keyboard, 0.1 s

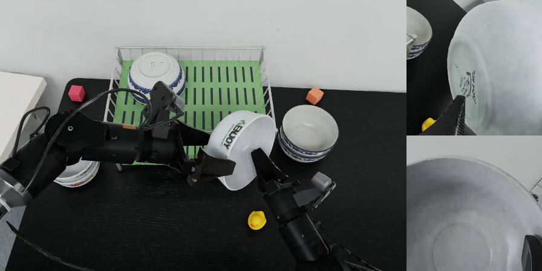R 114 559 294, -41 -13 90, 36 88 29, 7. L 23 482 264, 90 41 12, 34 -52 -78, 100. Camera 859, 1 85 52, 100 -1 0

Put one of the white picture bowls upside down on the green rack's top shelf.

R> x7 L> x40
